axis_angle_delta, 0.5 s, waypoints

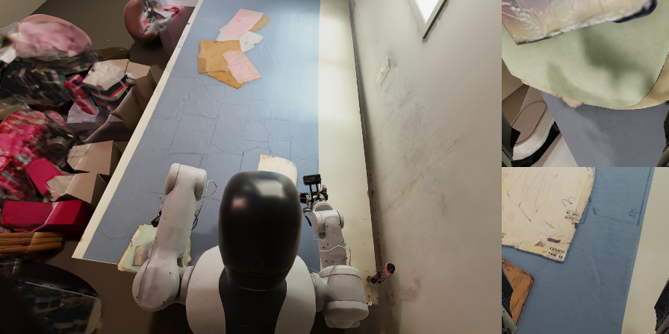R 462 -240 173, 83 12 -55, 17 -99 3, 120. L 241 342 35, -50 18 -85, 80 -29 -53, 120. Camera -111 -5 1241, 54 3 -84, 4 -100 0

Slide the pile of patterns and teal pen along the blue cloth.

left position: -1.2 0.5 0.0; rotation: 0.07 0.09 -0.99 3.0
